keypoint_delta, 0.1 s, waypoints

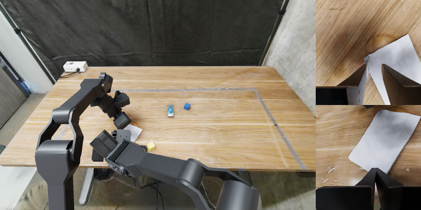R -163 576 311, -29 74 61, 95 30 9, 0. L -176 574 461, 27 95 18, 61 -3 -79, 20. Camera 635, -1 72 69, 100 2 0

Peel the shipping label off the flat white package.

R499500500500500500499500500 L501503502503500496497500503
